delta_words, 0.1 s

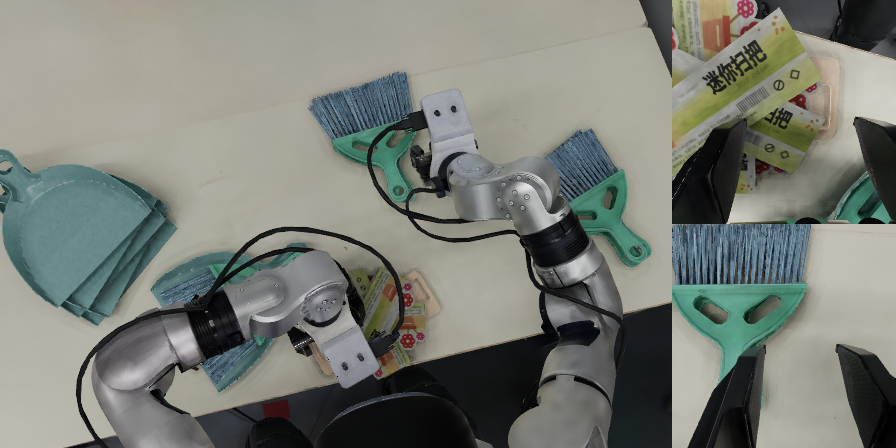R 125 860 345, -18 77 61, 96 -1 29, 41. L -5 888 104, 9 97 -23, -88 -3 -47, 62. Camera 937, 0 96 27, 100 0 0

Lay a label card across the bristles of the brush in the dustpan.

R left 2 up 4 tipaway 1 tipleft 1 open 1 L right 12 up 6 away 7 tipaway 3 cw 12 open 1
